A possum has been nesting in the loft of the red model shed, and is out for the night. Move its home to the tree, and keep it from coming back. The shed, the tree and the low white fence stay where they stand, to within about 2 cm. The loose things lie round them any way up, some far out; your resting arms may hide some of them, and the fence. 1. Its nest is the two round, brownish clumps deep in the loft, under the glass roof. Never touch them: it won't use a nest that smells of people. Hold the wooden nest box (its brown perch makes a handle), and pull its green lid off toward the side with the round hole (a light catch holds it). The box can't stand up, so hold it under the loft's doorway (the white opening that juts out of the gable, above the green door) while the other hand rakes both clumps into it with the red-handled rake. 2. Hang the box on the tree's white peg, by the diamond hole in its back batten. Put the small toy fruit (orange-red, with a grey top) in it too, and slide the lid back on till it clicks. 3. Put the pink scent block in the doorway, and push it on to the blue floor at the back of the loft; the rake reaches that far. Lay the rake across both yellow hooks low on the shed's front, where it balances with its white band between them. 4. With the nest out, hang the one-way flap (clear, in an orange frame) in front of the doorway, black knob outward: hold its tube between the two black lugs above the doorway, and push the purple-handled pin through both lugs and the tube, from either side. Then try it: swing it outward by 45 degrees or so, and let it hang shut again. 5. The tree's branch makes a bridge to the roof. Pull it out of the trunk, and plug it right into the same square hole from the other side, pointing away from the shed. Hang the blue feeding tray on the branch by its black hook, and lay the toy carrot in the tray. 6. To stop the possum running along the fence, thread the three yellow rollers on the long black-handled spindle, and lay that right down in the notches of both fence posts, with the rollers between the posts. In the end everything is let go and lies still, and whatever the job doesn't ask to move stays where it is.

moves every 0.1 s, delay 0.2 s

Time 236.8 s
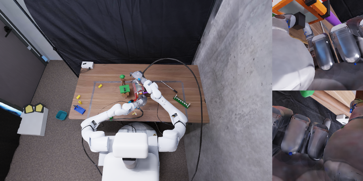C563 R486793431467592523512528405046e583783326 L508823396485539591598491519015e400788316

hold
L500500500500500500513
L500500500500500500513
L500500500500500500506
hold
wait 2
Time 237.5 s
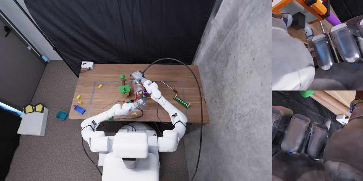C563 R486793431467592523512528405046e583783326 L508823396485539591598491519024e400788316

L499496496
L498492493
L496483486500500499512
L494477481500500498512
L485472479498502494511
L477472480497502490507
L466471485496502486506
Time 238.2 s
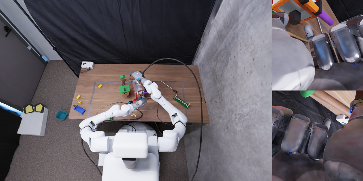C563 R486793431467592523512528405046e583783326 L506816390487541590598489519035e395786314

L463473483494503483500
L461476488493501484505
L464480489492500485500
L471484493491499485500
L476489496491498486500
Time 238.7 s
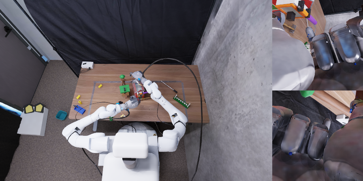C563 R486793431467592523512528405046e583783326 L492802381505553585592464517044e375770299

L483493501489497486500e494488482
L489496503488497487500e500505486
L493496505488496486506
L495495506487495486506
L495495508487495486500e506520492
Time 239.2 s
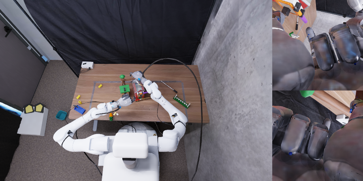C563 R486793431467592523512528405046e583783326 L484796380518565573579445529047e369759289

L494493509488496486500e508525492
L492492511488495485500
L491491513488495485500
L489491513488496486505
L487491515488496486505e506513499
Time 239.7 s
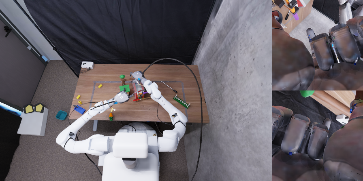C563 R486793431467592523512528405046e583783326 L482792384532575558560437549050e371766286

L485488518488495486500e506514500
L484487519488495485500
L481486521489495486500
L479486523488495486500
L478485524488495486506
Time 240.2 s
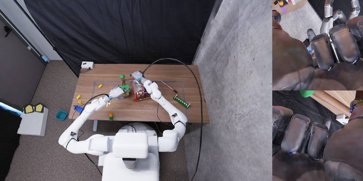C563 R486793431467592523512528405046e583783326 L475787391548577543539438568054e373771287

L478485524488495486506
L479487524488495486500
L479488524488495486500
L480491524488494487500
L482494524488494488500
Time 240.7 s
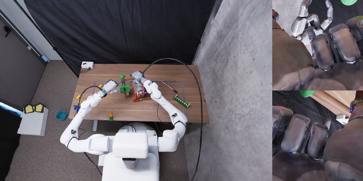C563 R486793431467592523512528405046e583783326 L465780402564570530517448584059e374773290

L485500525487494488506
L486504525487493488506
L488510525486492489505
L491513525486492489500
L494515523487493491500
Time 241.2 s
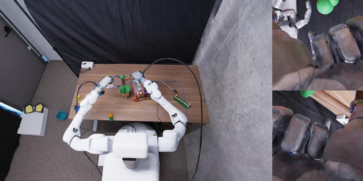C563 R486793431467592523512528405046e583783326 L457779415576561523497468595065e377776293

L496515520489494493500
L497512516491495494500
L498506509495497496500
L499505507496497497505
L498506509495497497505
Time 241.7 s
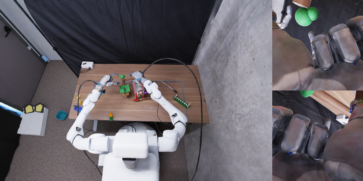C563 R486793431467592523512528405046e583783326 L454786424582554520484489598066e381780296

L499506508495498497500
L499504507496498497500
L499504506497498498500
L499505506497498498500
L499504506497498498500
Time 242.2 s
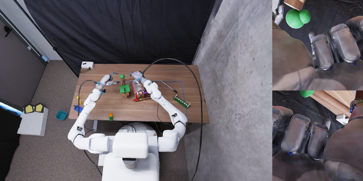C563 R486793431467592523512528405046e583783326 L453788428583552519479497598070e382782297

L500504505497498498500
L500502503
hold
hold
hold
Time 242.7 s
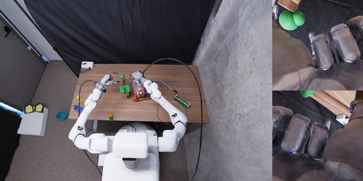C563 R486793431467592523512528405046e583783326 L452790430584551519477502597070e383783298

R498502501499501500493 L503499502500500500492
R496504502499501500493 L506500503500500500492
R491508503500500500494 L512499505500501500493
R490510504 L515499506
R491509503 L512499505
R492507503 L510499505
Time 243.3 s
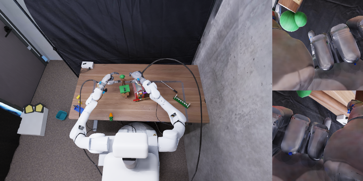C563 R484795432468592523511528405038e581783327 L455790431584550519477502597061e384783300

R493506503 L509499505
R494505503 L509499504
R495505503 L508499503
R497503502 L505499502
R497503501 L505499502
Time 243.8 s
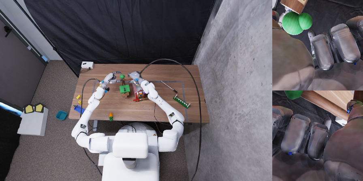C563 R480798433468592523511528405037e578784328 L460790433584551518478502597060e387785303

R496503502 L506499503
R495504502 L507499503
R497503502 L504499502
R499501501
R500500501500500501463 L500500501500500500460
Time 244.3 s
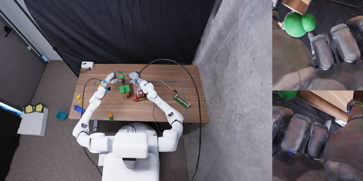C563 R478800434468592523511528405037e576784329 L463790434584550518478502597060e388785304

R500500500500500501463 L500500501500500500460
R500500500500500500491 L499501501500499500465
R500500500500500500491 L499501501500499500465
R500500500500500500491 L499501501500499500465
hold
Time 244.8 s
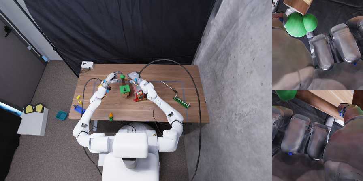C563 R478800434467592523511528405011e576784329 L463790434584550518478502598038e388785304

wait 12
R501501500
R502500500
R504500501
R507500502
R511500503
R513500503
R514500503
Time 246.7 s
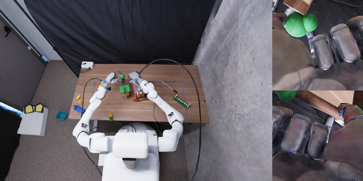C563 R479799434467592523512528405011e577784328 L463790434584550518478502597038e388785304

R512500503
R511500503
R507500502
R507500502
R508500502
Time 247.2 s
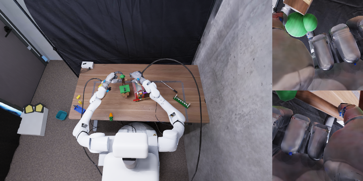C563 R484799435467592523511528405011e580784327 L463790434584550518478502597038e388785304

R509501503
R510501503
R507501502
R504500502
hold
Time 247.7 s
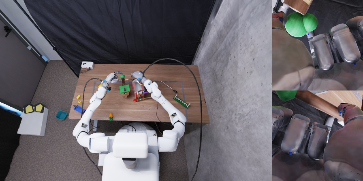C563 R487799435467592523512528405011e582783327 L463790434584550518478502597038e388785304

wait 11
R503493497
R506487494
R506485488503496499491
R504487483506492497491
R501493480509489495491
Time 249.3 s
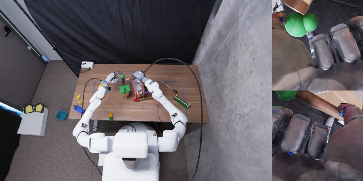C563 R489796434467592523512529405011e584782326 L463790434584550518478502597038e388785304

R498496478511487495491
R498500477511486494491
R498501477511486494491
R498500477512486494491
R497501476511486494491
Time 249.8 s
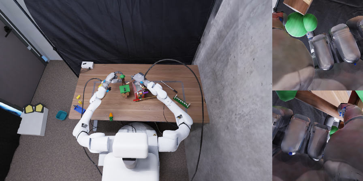C563 R489793424469589533534542416011e592779321 L463790434584550518478502597038e388785304

R497501476511486494491
R497500477511486494491
R498501477511486494491
R498500478511486495491
R497501478511486495491 L498501501500500500506
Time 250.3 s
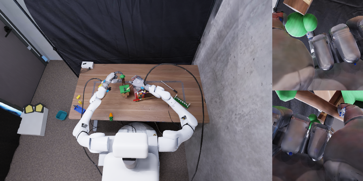C563 R488793413469585543558553438011e599775318 L463790434584550518478502597038e388785304

R497501478512486494491
R497502477512486494491 L498501501500499500522
R497502477511486494491 L499501501500499500522
R497503477511486494491 L495500498500500500514
R497503478511486495491 L492499495500501500506
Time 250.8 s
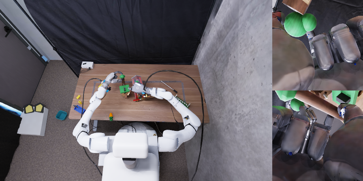C563 R487794401465578552576556467011e603771317 L463790435584550519477502597048e388785304

R497504477511486495491 L482497490500501500510
R497505477511486494491 L475496485499501500508
R497505478511486494491 L482489478498505502505
R497504479511487495491 L492481473498509503500
R497503486507492497491 L498482480500507502500
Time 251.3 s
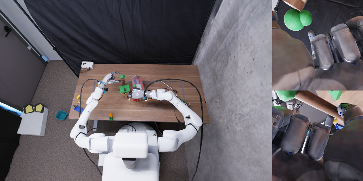C563 R486796390459571558586551498011e604768317 L456788430585550516480503598065e384783301

R497503487506492497491 L502483480499508502500
R498504486507491497491 L508482474497512503500
R497503484507491497491 L508476474499512504500
R497505483508490496491 L509478473499513504495
R497505481509489495491 L511483469498515504495
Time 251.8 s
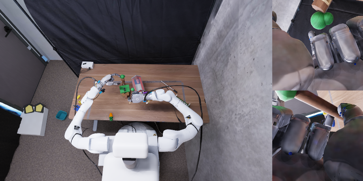C563 R485798383454565560588544519011e605766317 L457780418584554499497507600066e378776298

R497504484507491496491 L509488476499511503500
R497503484507490497491 L509493476499511504500
R497505482509489496491 L512498469498515505500
R497504485507491497491 L509499476499512504500
R497503484507491497491 L508505478499510503493
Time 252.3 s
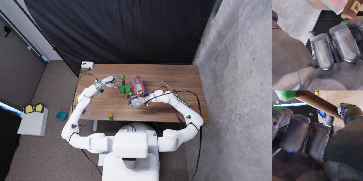C563 R484801375448560561585533540011e605765317 L462775403578558477519512597064e375770299

R498504484508490496491 L510511473498512504493
R497503484507491497491 L510512474498512504500
R497501491504495498491 L509515477498511504500
R498500497 L510520476498511505500
L510521476499511504500
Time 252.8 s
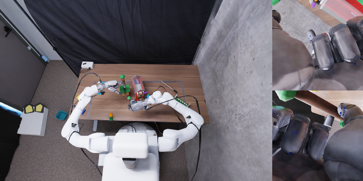C563 R483803368443556559580522556011e606764318 L467779390567563460538517591056e375769301

R498499499 L506512486500506502500
L505510490499505502495
L505512488499505502495
L505513488499505502500
L504511490499504502500
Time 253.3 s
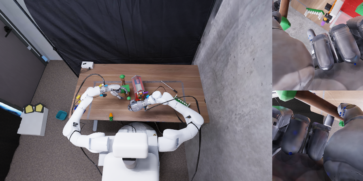C563 R483803368443556559579521557011e606763318 L470787382557566451549521585052e377771303

L504509492500504501500
L503506494500503501500
L502505495500502501500
L502505495500502501500
L503505494500503501500
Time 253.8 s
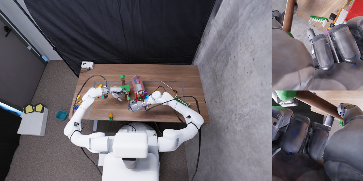C563 R483803368442556559579521557011e606764318 L472792378552567447554523581051e378772304

L503505494499503501500
L502503497
hold
hold
hold
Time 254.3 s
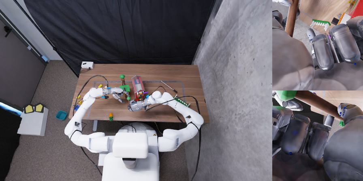C563 R483803368442556559579521557011e606764318 L472794375549567444556524579051e378773304

hold
L502501498501500500490
L505502497501500500490
L510504493500500500493
L513505492
L511505493
L509504494500501500500
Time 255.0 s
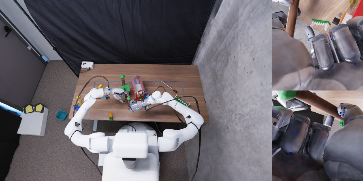C563 R483803368442556559579521557011e606764318 L475794374549568445556524580038e378773304

L509503495
L509502495
L507503495
L507503495
L507503495
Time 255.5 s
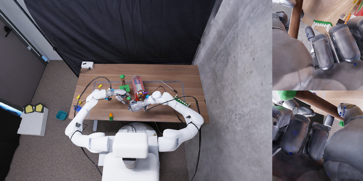C563 R483803368442556559579521557011e606764318 L479796372549568445556523579037e379774303

L507502496
L504502497
L502501498
L501501499500500500464
L500500499500500500464
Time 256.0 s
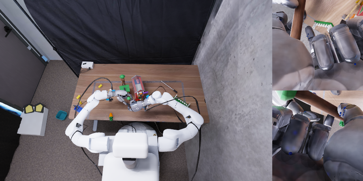C563 R483803368442556559579521557011e606764318 L482797371549568445556524579037e379775303

L500500500500500500490
L500500500500500500490
L500500500500500500490
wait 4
R500500499499500501506
hold
hold
hold
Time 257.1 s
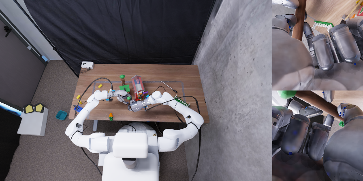C563 R483803368442556559579521557011e606764318 L482797371549568445557524579012e379775303

hold
R500500500500500500514
R500500500500500500510
hold
R501501502
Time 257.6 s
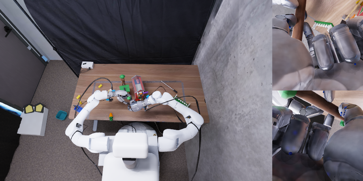C563 R483803368442556559579522557016e606764318 L482797371549568445557524579012e379775303

R501501502
R501501502
R501501501500501499515
R501500501500500500515
R500499500500500500508
hold
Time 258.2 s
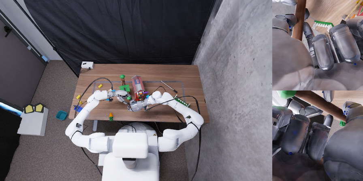C563 R483803368442556559579522557027e606764318 L482797371549568445557524579012e379775303

hold
hold
R503496499
R505492499
R512483498501500500512
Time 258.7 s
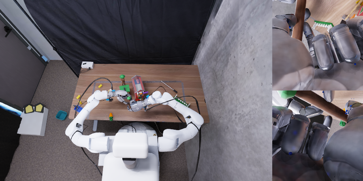C563 R483803368442556559579522557031e606763318 L482797371549568445556524579012e379775303

R516476496500500500512
R511484498500501500506 L497498502500499498490
R504494501 L495497505499497495490
R507488495497503502506 L488494512497494491490
R513476490493505503506 L482491516496492488490
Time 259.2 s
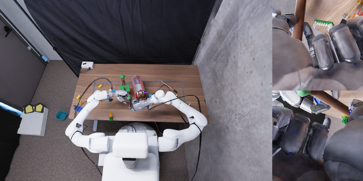C563 R488795366443556559580522556042e610758315 L481796371551567445556522580012e379775302

R516470490490508504506 L478490520495490486490
R515470489488511505500 L478490520495490485490
R510483494493507503500 L486496512497494491490
R509486495493506503500 L486497512497493492490
R509480492488509506500 L482492516495491488490
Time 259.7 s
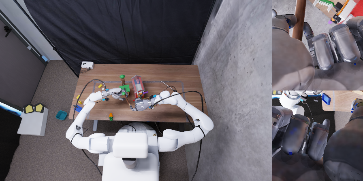C563 R493783361445561556583536542050e615750307 L473791379571549449549517585012e380778298

R509480498486511506505e507492481 L478494520494489486490
R507485502486511505505e503500487 L478497520494488486490
R504490509486511505500 L479498519494488486490
R502494514486511505500 L479499519494488486490
R499499521485511505500 L479500518493488487490
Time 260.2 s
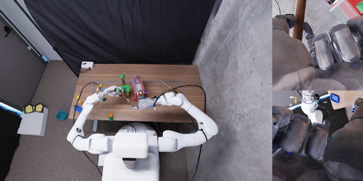C563 R496774359447568550583552519054e618747300 L465787388587527460538515591012e381782294

R496503524484511505500e491529513 L479501518493488487490
R494504526484510505500e489533515 L479503518493488488490
R494503526484510505500 L480505518492487488490
R494504527484511505500 L479505518492487488490
R493504528485511505500 L480507517492487488490
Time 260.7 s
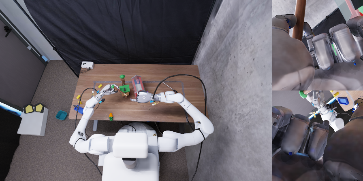C563 R494773369449576540579560488054e615755304 L454786398598502478521519596012e385788288

R493505526485510505505 L481508517492487488491
R493504526485510505505e489517510 L481509517492487489491
R493505527484510505500e489517510 L482509516492487489491
R493504526484510505500 L482509516492487489491
R494505526484510505500 L483511516491488490491
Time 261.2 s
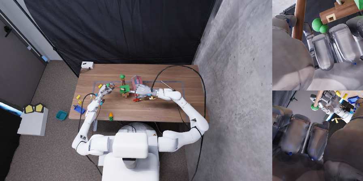C563 R491774383448580528568559457058e611762309 L444790408598480503503531595012e389792282

R493504526485510505500 L482512517491487490491
R493505526485510505500 L482512517491487490491
R492504526485510505500 L483514516491487490491
R492506528484510505505 L485513516492488491491
R491506528484510505505 L487511516492489491491
